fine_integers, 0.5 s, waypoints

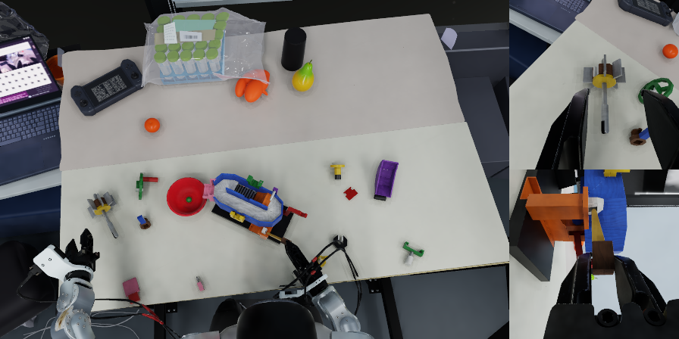R 226 -45 84, 84 54 0, 0 0 100, 16. L 235 432 155, 84 29 -47, 49 -79 38, 37. Camera 64 33 1021, 36 0 -93, -1 -100 -1
22611,-4514,8362,8841,16159,16192,1554,23470,43191,15484,24470,10013,15955,3658

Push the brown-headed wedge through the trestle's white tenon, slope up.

23024,-4340,8279,8710,16166,16117,0,23473,43187,15484,24473,10002,15953,3574
